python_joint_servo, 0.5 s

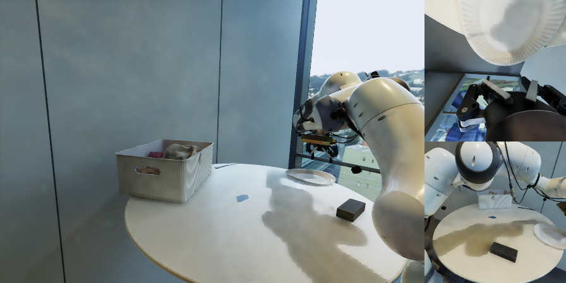R joints -35 44 -29 -68 10 124 32, 455 -675 69, 0 -31 -95, 100 0 0, 87. Camera 35 477 339, 74 -65 -16, -66 -75 3
arm.servo_j([-0.604, 0.765, -0.502, -1.183, 0.176, 2.157, 0.551])
arm.gripper.move(0.087)

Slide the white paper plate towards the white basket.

arm.servo_j([-0.639, 0.855, -0.483, -1.102, 0.201, 2.173, 0.533])
